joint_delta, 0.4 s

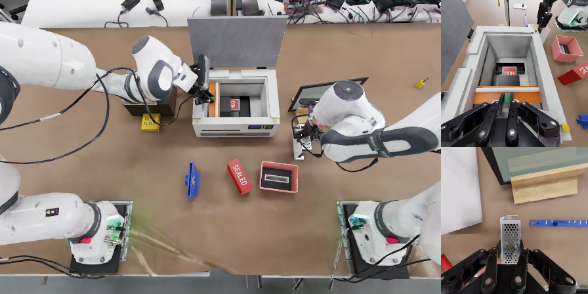R joints 54 -3 -16 -158 -4 155 42, 303 -285 86, -1 0 -100, -3 -100 0, 41. L joints 9 28 -47 -125 -23 162 78, 470 93 132, 0 -53 -85, -100 1 0, 14. Camera -14 35 938, 32 2 -95, 0 -100 -2

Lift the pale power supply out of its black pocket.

R499498501497499500501526 L500500500500500500500486
